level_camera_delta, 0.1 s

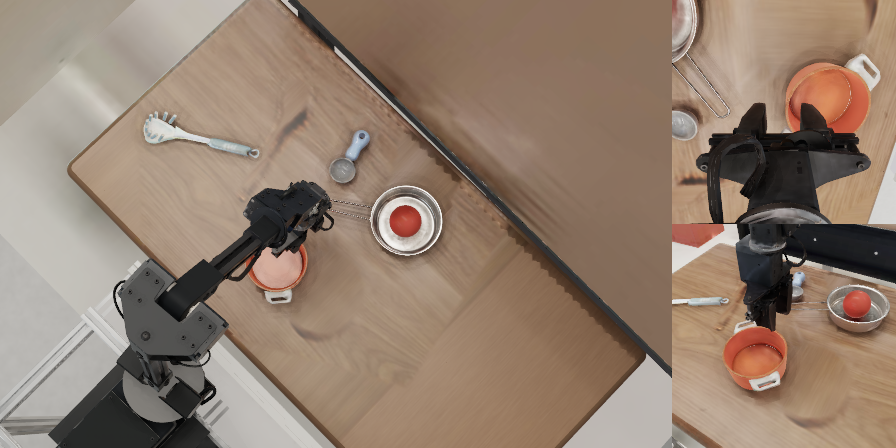R -49 1309 231, -4 100 -6, -68 -7 -73, 31. Camera 1372, 0 98 18, 100 0 0

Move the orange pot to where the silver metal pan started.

R497502497500501502499
